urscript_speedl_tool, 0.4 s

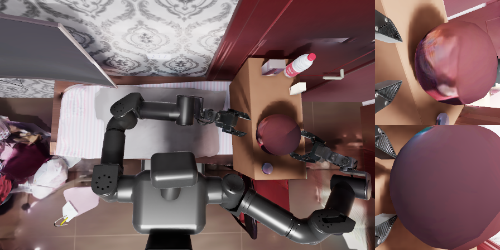R 557 1091 37, -52 76 38, 40 -17 90, 85. L 340 1091 110, 87 46 -17, -26 14 -96, 63. Camera 1607, 5 99 10, 100 -5 0

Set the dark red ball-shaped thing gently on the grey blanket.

speedl(in_tool([0.031, 0.002, 0.027, 0.03, 0.02, -0.02]), a=5) # right
rq_move(48) # right
speedl(in_tool([0.004, 0.003, 0.002, 0.00, 0.00, 0.00]), a=5) # left
rq_move(102) # left
